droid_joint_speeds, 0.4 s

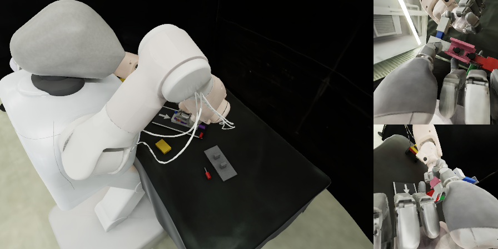R joints 147 -12 -86 115 66 29 -15, 349 -43 256, -22 97 -10, 3 11 99, 31, tips -46 -77 199, -43 -115 198, -22 -78 97, -3 -80 91, 16 -85 80. L joints 51 -46 18 89 -14 26 8, 411 16 239, -31 -86 41, 64 -51 -58, 34, tips -45 76 196, -43 118 197, -25 78 97, -3 80 93, 15 86 83. Camera -18 -594 950, 36 49 -79, 80 -61 -1

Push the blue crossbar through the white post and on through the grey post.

[0.01, -0.04, 0.01, 0.02, -0.03, -0.03, 0.00, 0.65, 0.000, 0.000, 0.000, 0.000, 0.000, 0.000, 0.000, 0.000, 0.000, 0.000, 0.000, 0.000, 0.000, 0.000, 0.000, 0.00, 0.00, 0.00, 0.00, 0.00, 0.00, 0.00, 0.64, 0.000, 0.000, 0.000, 0.000, 0.000, 0.000, 0.000, 0.000, 0.000, 0.000, 0.000, 0.000, 0.000, 0.000, 0.000]
